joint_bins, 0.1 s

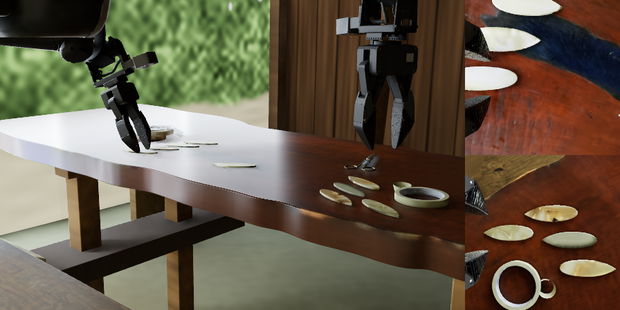R joints -66 -65 82 -109 -14 65 56, 403 -378 114, -1 -2 -100, 91 -42 0, 43. L joints -4 46 -20 -101 -10 38 -60, 394 281 13, 15 -38 -91, -92 -39 1, 42. Camera -432 -838 300, 70 68 -22, 70 -72 0

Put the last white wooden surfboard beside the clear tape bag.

128 128 128 128 128 128 128 120 129 130 130 121 129 134 126 119
